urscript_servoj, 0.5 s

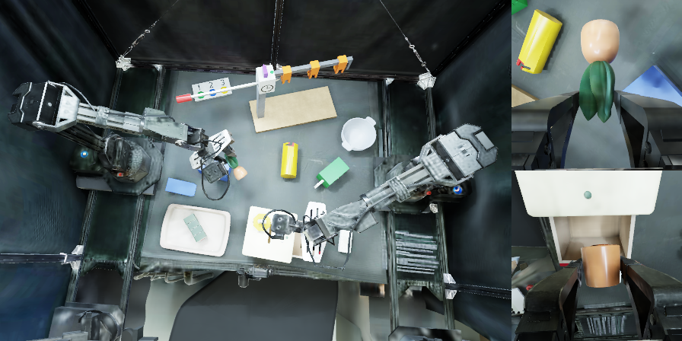R joints 30 7 6 -1 74 38, -205 -131 162, -2 1 -100, 100 -10 -2, 37. L joints 3 -16 46 -3 28 66, 21 123 130, 0 -52 -85, -48 75 -45, 30. Camera -275 21 1054, 27 2 -96, 7 -100 0
servoj([0.5305, 0.1257, 0.1001, -0.0113, 1.2997, 0.6582]) # right
rq_move(109) # right
servoj([0.0588, -0.2747, 0.7948, -0.0438, 0.4851, 1.1447]) # left
rq_move(136) # left

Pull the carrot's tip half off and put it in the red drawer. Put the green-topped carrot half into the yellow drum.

servoj([0.5562, 0.2185, 0.1529, -0.0283, 1.1833, 0.7012]) # right
rq_move(255) # right
servoj([-0.0793, -0.3078, 0.6989, 0.3309, 0.7516, 1.0617]) # left
rq_move(255) # left
